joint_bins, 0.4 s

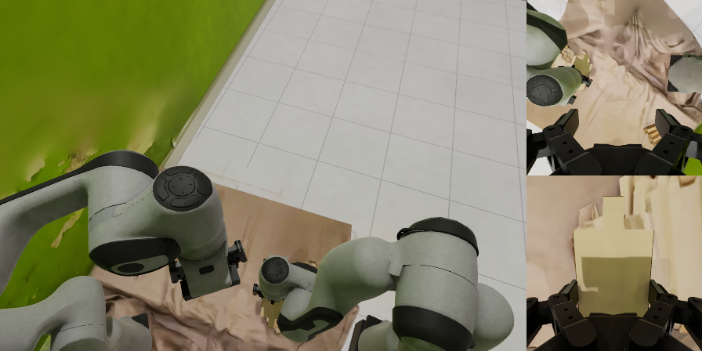R joints 1 6 -2 -160 -5 164 34, 151 -61 48, 2 -3 -100, -14 -99 3, 73. L joints -1 -39 1 -126 -1 85 44, 98 88 506, -4 1 -100, -32 95 2, 85. Camera -91 -14 1173, 54 0 -84, 1 -100 1

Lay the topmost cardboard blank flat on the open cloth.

128 121 129 130 130 120 127 186 128 128 128 128 128 128 128 255
